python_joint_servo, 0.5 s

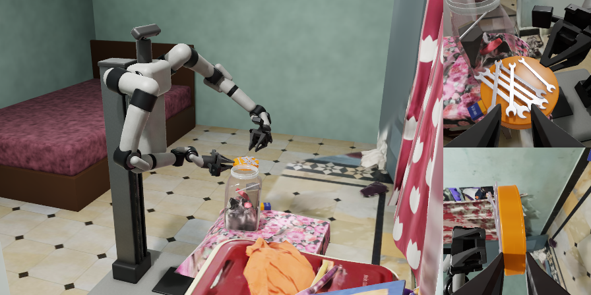R joints 9 27 -71 -106 91 -39 -5, 311 137 185, 83 53 -17, -15 -8 -99, 20. L joints -34 58 -54 -68 38 -39 -81, 381 228 234, -16 -86 -48, -98 18 1, 28. Camera 929 -1646 950, -33 88 -34, 94 35 0
right.servo_j([0.161, 0.468, -1.247, -1.853, 1.590, -0.679, -0.081])
right.gripper.move(0.020)
left.servo_j([-0.587, 1.018, -0.940, -1.190, 0.670, -0.687, -1.410])
left.gripper.move(0.028)

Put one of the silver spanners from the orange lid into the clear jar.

right.servo_j([0.166, 0.455, -1.252, -1.843, 1.579, -0.680, -0.086])
right.gripper.move(0.006)
left.servo_j([-0.578, 1.007, -0.930, -1.175, 0.670, -0.695, -1.419])
left.gripper.move(0.029)
